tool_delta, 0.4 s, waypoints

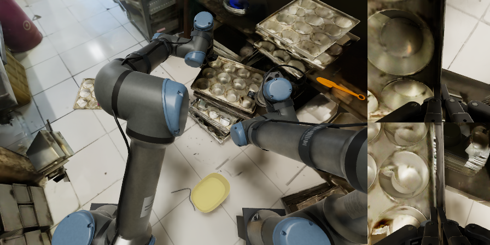R 354 698 463, 22 87 45, 88 2 -47, 4. L 116 696 727, 15 94 31, -88 -1 47, 3. Camera 1007, -1 90 44, 100 1 0

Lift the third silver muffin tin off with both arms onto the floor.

R487365495507500486496 L557653479495501485497
